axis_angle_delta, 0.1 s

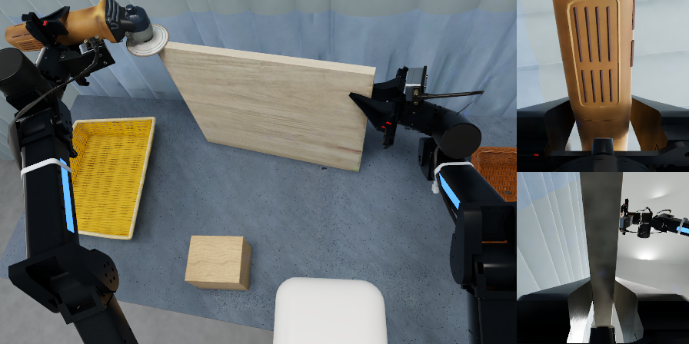R 576 -76 309, 23 91 34, -97 24 1, 17. L 673 447 445, 100 -5 2, -2 -10 100, 49. Camera 139 -18 881, 43 18 -88, 6 -98 -17

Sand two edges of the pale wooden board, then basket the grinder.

right position: 0.0 -0.3 0.2; rotation: 0.78 -0.17 -0.60 0.6; gripper: 0.0
left position: -0.4 -4.1 -0.9; rotation: -0.26 0.38 -0.89 3.8; gripper: 0.6
